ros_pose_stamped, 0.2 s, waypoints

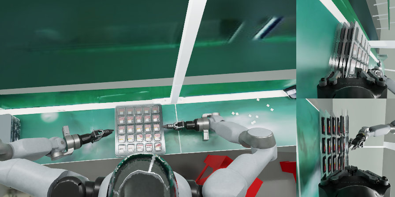R 348 -75 78, -9 100 0, -1 0 100, 2. L 309 207 88, 41 -79 -46, 21 -41 89, 29. Camera 10 -12 1287, 39 2 -92, 4 -100 -1
right_pose: {position: {x: 0.3483, y: -0.0754, z: 0.0780}, orientation: {x: 0.036, y: -0.706, z: -0.706, w: 0.031}}
right_gripper: {position: 0.0020}
left_pose: {position: {x: 0.3086, y: 0.2074, z: 0.0885}, orientation: {x: 0.830, y: 0.201, z: 0.123, w: 0.506}}
left_gripper: {position: 0.0286}

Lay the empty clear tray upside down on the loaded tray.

right_pose: {position: {x: 0.3488, y: -0.0760, z: 0.0780}, orientation: {x: 0.036, y: -0.707, z: -0.706, w: 0.030}}
right_gripper: {position: 0.0143}
left_pose: {position: {x: 0.3075, y: 0.2066, z: 0.0880}, orientation: {x: 0.830, y: 0.202, z: 0.122, w: 0.505}}
left_gripper: {position: 0.0278}
